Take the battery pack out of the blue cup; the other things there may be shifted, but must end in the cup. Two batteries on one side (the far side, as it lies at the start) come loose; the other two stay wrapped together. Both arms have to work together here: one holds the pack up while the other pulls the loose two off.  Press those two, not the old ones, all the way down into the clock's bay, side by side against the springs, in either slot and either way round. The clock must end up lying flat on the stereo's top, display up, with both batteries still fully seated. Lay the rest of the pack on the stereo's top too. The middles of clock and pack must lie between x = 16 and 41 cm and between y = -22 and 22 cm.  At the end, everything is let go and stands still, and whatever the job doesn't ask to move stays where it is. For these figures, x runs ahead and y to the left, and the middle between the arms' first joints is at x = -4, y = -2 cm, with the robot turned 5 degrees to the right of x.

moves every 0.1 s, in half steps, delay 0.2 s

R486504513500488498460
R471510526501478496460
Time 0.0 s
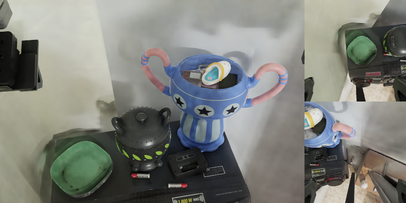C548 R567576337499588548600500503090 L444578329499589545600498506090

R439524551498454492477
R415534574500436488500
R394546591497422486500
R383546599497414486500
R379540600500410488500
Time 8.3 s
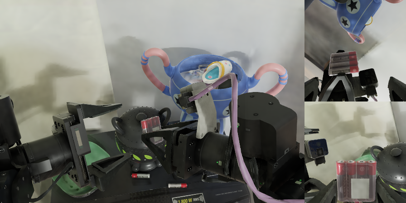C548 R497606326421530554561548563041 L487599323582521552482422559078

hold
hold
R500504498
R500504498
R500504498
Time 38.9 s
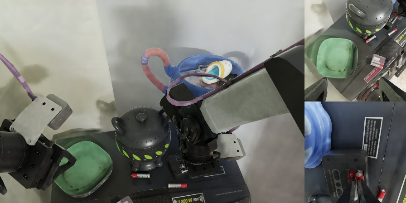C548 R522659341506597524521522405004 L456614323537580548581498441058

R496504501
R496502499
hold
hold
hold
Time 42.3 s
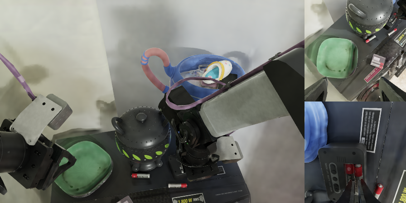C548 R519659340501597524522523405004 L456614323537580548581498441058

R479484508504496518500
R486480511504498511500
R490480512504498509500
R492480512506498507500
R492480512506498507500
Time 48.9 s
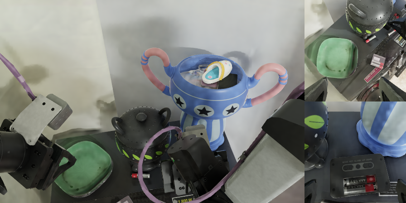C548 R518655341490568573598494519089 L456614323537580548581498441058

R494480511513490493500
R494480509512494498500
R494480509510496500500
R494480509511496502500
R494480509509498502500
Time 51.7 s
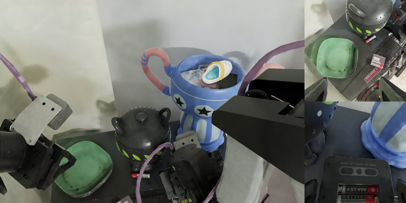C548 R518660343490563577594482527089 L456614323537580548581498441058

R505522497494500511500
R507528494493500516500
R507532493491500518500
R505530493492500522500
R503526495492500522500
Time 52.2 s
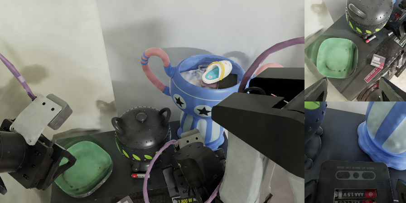C548 R519661344487562577596487526089 L456614323537580548581498441058

R499520496493498518500
R497514496495498513500
R495510495496498509500
R496512493497500505500
R500514492
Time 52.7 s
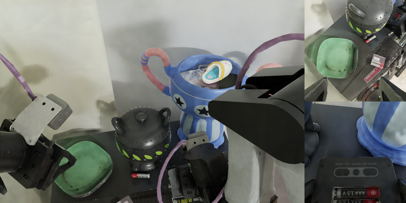C548 R520663345482563576596496526089 L456614323537580548581498441058

R500514492
R503512493
R499506496
hold
hold
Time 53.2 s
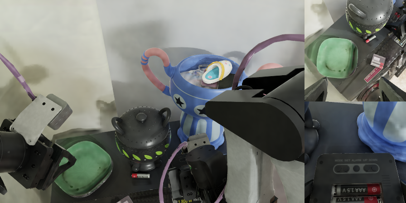C548 R520665344481563575597498526089 L456614323537580548581498441058

hold
R502502500500500500487
R500502500500500500487
R500500500500500500490
R500500500498498500490
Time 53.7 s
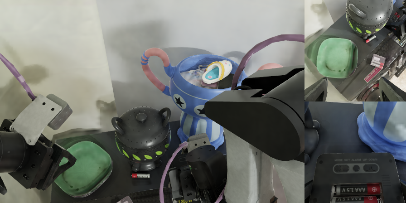C548 R520665344481563575597498526087 L456614323537580548581498441058

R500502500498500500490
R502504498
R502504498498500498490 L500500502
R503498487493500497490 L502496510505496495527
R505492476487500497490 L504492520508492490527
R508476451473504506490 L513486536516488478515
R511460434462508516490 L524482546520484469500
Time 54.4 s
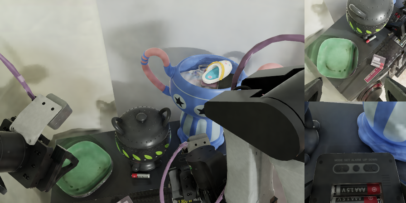C548 R520665343481564575597498526087 L456613323537579548581498442077

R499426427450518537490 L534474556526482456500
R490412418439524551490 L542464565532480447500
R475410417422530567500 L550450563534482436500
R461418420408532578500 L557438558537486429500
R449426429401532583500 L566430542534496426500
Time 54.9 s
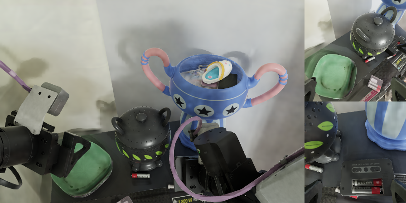C548 R517647336469569565595525518077 L460612331545566561586486451084

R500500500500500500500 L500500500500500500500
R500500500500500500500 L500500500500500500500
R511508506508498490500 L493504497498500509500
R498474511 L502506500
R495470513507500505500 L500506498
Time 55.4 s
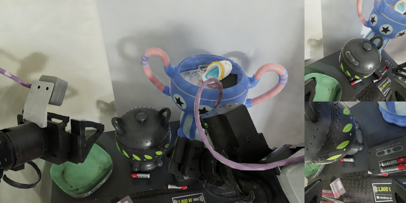C548 R513640332457575551586551499077 L465609335554550568584471454084

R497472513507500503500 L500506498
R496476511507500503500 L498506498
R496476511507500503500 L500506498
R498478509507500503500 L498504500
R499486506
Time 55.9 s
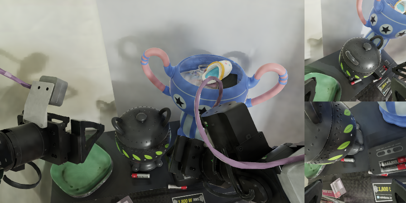C548 R513638332457574552586551499077 L465610335554550567584471455084

R500496502 L498498502
hold
hold
hold
hold
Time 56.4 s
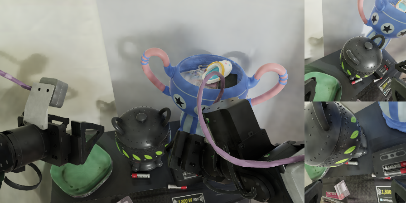C548 R513636333456572553585553500077 L465610335553551568585471455084

hold
hold
R506506511512496481513
R511510522526494466513
R515520536541490443508
R517524545553486428500
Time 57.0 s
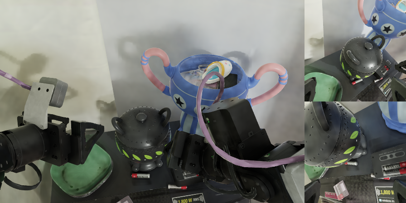C548 R513636334457572554587550502085 L465610335553550568585472455084

R519528545556484423500
R523528544556484425500
R522530528541488441500
R519534512527490454500
R514516507519496474500
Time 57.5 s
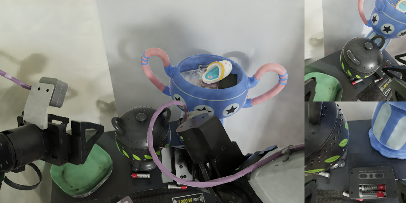C548 R515644339479570568597508521089 L465610335553550568585472455084

R509506502513498485500
R508500500509500492500
R508502498505500495500
R507506494
R507506494
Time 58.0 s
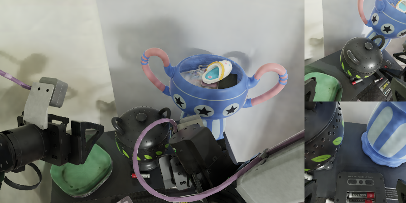C548 R516646341486567573596493525089 L465610335553550568585472455084

R507506494
R503506495
R502504498
hold
hold
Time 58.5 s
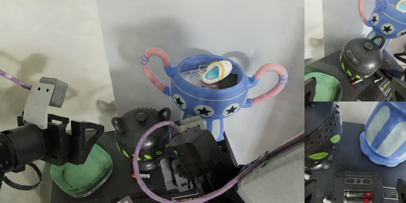C548 R517646340487566574596491525089 L465610335553550568585472455084

hold
R504516497496502499500
R505530497493502495500
R505544495493502495500
R504546497493504495500
R500538502
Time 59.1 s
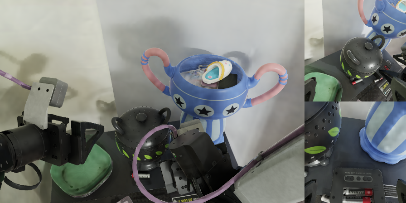C548 R517650339489568573596489526089 L465610335553550568585472455084

R497532505
R498522509503504505500
R502518510506504507500
R506508511506504507500
R511502512504504507500
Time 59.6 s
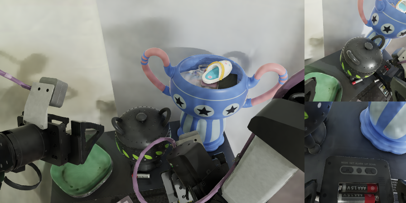C548 R518659338492571570596486526089 L465610335553550568585472455084

R507496513503502505500
R504496509
R500504502500500508500
R502512500497500515500
R504518497494502520500
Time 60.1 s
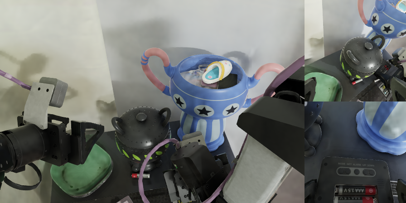C548 R520660340491569572596487524089 L465610335553550568585472455084

R502518500492502522500
R498514500495502526500
R496512499495502527500
R494508499496502521500
R490502502497500517500
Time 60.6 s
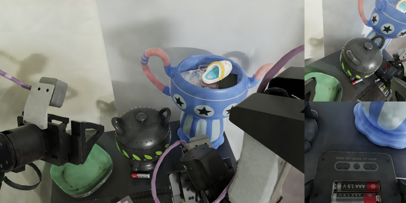C548 R522663339487570570597495523089 L465610335553550568585472455084

R489496506498500513500
R493498504498500511500
R494500501498500509500
R494500501497502507500
R496500501497502507500
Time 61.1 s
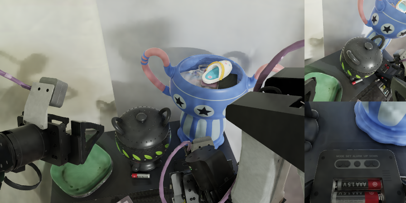C548 R521664339483570570597501523089 L465610335553550568585472455084

hold
hold
hold
hold
hold
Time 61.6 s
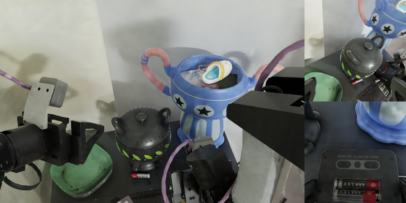C548 R521664339481570569597505522089 L465610335553550568585472455084

R500504502504502491500
R501506504507504484500
R500506502505504487487
R500504500504502491487
R504504497501502494490
R507506496499502494490
R512498487492502491490
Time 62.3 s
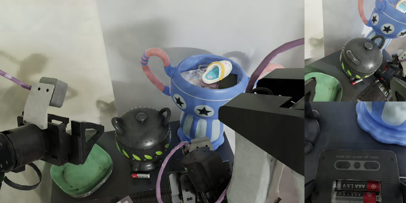C548 R520664339484569570598501521087 L465610335553550568585472455084

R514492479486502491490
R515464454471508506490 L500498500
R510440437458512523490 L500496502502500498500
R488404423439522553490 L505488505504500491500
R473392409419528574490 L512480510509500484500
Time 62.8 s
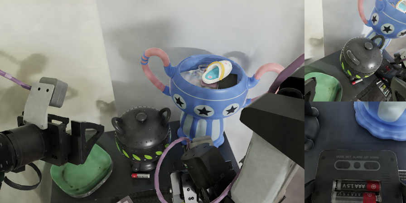C548 R520660336484573566598504519087 L465610335553550568585472455084

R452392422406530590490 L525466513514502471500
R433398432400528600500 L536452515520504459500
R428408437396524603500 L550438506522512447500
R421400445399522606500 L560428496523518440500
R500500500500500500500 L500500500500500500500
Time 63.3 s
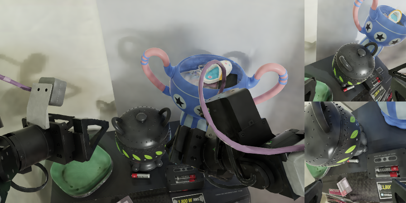C548 R512633332452575546581558491076 L469609336559541570580461455084

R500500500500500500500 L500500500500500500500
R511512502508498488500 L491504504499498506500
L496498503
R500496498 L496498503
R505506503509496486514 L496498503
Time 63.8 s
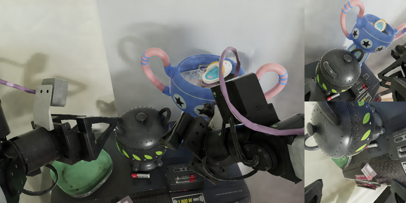C548 R508629331441572536568569474076 L473607335565532569574452452084

R512516508519494472514 L496498503
R520532516536490444508 L496498503
R524546520548486423500 L496498503
R525554523557484409500 L496498503
R531552532562484402500 L496498503
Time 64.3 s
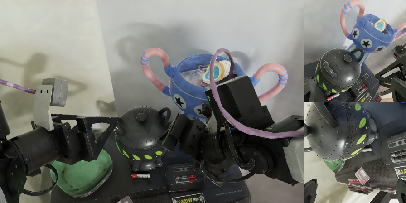C548 R509632331449576540577561481089 L473607335565532569574452452084

R531550534561486408500 L496498503
R530544537558486413500
R528536535552488424500
R521528534549488431500
R517522525538490445500
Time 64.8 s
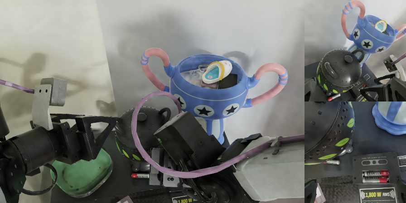C548 R510644333484580558599515507089 L472607335565532569574453453084

R515520513526492458500
R514506509517496474500
R512498508513498485500
R509492506510498490500
R511496502508498490500
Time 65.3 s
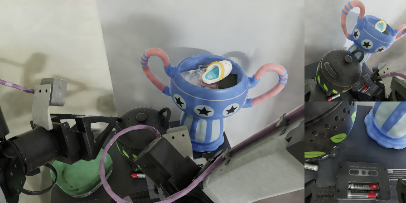C548 R511651335499573568598487514089 L472607335565532569574452452084

R512498500506500491500
R512500500506500491500
R510500498505500493500
R506500499
hold
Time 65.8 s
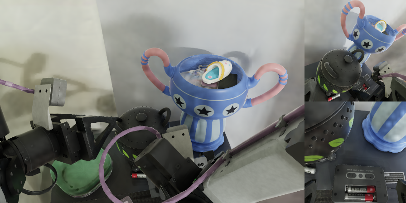C548 R512650336501571571598484514089 L472607335565532569574452452084

hold
hold
hold
hold
R500514502
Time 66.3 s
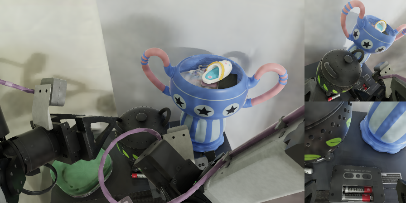C548 R513650336502570572597483514089 L472607335565532569574452452084

R503526504498502500500
R505538503
R503538505
R502534508499502506500
R500530510500502508500
R504518511500502508500
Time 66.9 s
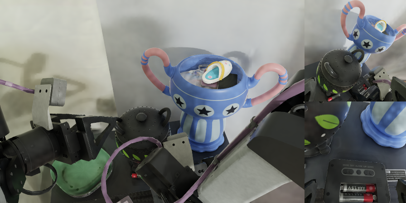C548 R514656335504571570597480515089 L472607335565532569574452452084

R508510511500500508500
R504502507499500506500
R499500504499498506500
R496506503498500511500
R500512500497502517500
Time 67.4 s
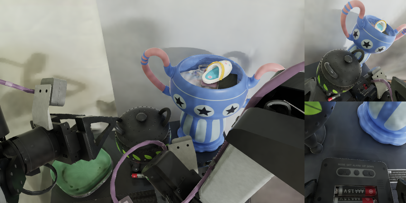C548 R516659336504570571597482513089 L472607335565532569574452452084

R502518498496502521500
R499520496495504524500
R498520498495504527500
R494518499498504529500
R492510502498504523500
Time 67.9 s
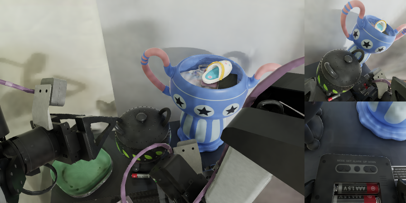C548 R517662335500571570598487513089 L472607335565532569574453452084

R489502504498502519500
R487496507499502515500
R489496506498502513500
R491498504498502511500
R493498504498502511500
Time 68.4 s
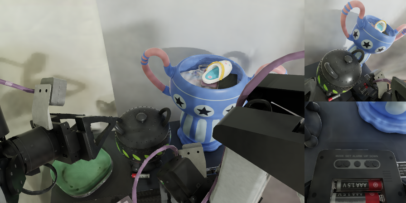C548 R517664335496572570599494512089 L472607335565532569574453452084

R493498504500502508500
R495498503499502506500
R496498501
hold
hold
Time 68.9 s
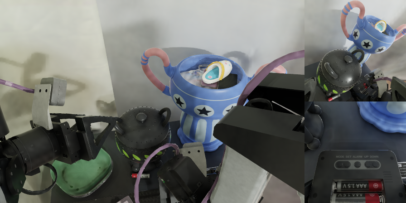C548 R517664335494572569599498511089 L472607335565532569574453452084

hold
hold
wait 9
R500498502500500500485
R500498502500500500485
R500498502500500500488
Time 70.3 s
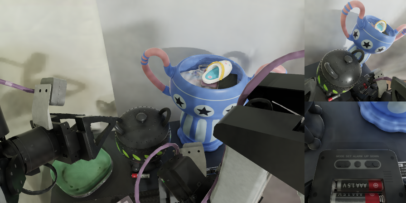C548 R516664335493572569599499510088 L472607335565532569574453452084

R500498502502500500489
R498498500502498500489
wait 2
R500500500
R502502500500500498490
R504492497
R505484495497500496490
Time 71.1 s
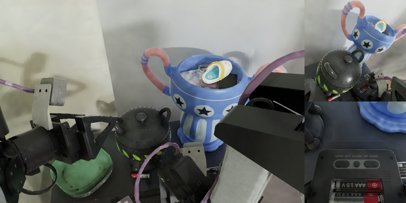C548 R516664335493572569599499510087 L472607335565532569574453452084

R504474497500500498490
R500470500
R504484497
R505498495
R505506495
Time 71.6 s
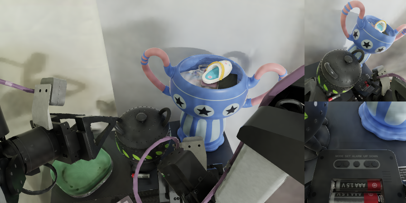C548 R516659336492571570599501510087 L472607335565532569574453452084

R505506495
R504504497
hold
hold
hold
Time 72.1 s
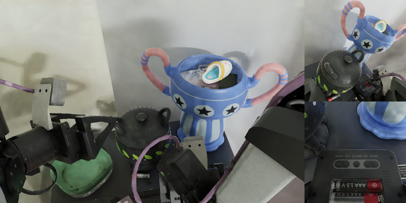C548 R516659335493572569599499510087 L472607335565532569574453452084

hold
hold
hold
R509492482491502506490
R515482462480506510490
R509452443465510528490
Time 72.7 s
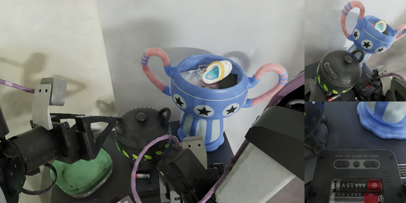C548 R516659335494573568599499510087 L472607335565532569574453452084

R505434425451516542490
R487420427437522564490
R464414434429524582490 L500498500
R447416448423524593490 L506490501503502493500
R435418452422522597490 L512482500506504489500
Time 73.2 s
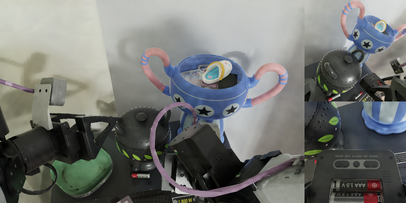C548 R515641330479578559597526501087 L472607335565532569574453452084

R429416459421522602490 L524470495510508478500
R424404466423522605490 L536462489510514469500
R425386483426522607490 L546466474509518465500
R425370495430520608490 L550466465507522464500
R430364508437518601490 L547470462506522470500
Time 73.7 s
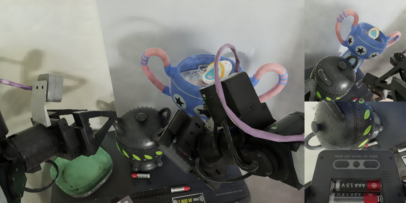C548 R506624328443573538563568464087 L474603336569523569568448449084

R434366517446516595490 L540474463505520476500
R449394519462508573490 L531484469505516483500
R462424516474504552490 L525494474502512487500
R475452507486498533490 L519500482500508492500
R482464504494496522490 L514502487499506496500
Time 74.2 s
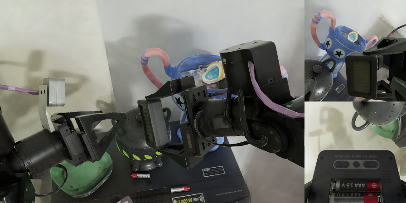C548 R497605332418548531517572433087 L480599331578510562554439442084

R486472501499494515490 L510504490
R488478500500494512490 L510506490
R488480500502494510490 L508506490
R490480500502494510490 L508506490
R490484500502494508490 L508506490
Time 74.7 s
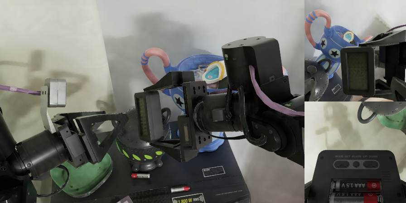C548 R496603333415543530509570429087 L481598330579508560552439440084

R494488499501496506490 L505506493
R496492501 L502504498
R498496500
hold
hold
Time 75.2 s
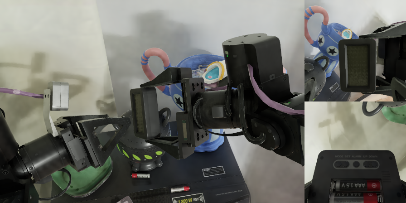C548 R494600332412539528508571430087 L482599329580508559551438440084

hold
hold
L514504507498504498500
L525506513498506498500
L538506519496510499500
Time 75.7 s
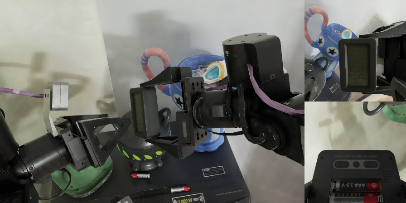C548 R494600333412538528508571430087 L483599329580508559551438440084

L540502525496510501500
L532494528498506502500
L527486531500504502500
L520484531502502502500
L520488529500504502500
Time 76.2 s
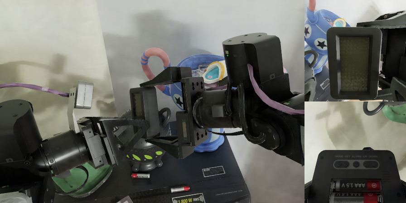C548 R494600333412538528508571430087 L491603330586511550543433439084

L511488524
L504486522
L499488516504496501500
L497490515504496501500
L497488515504496501500
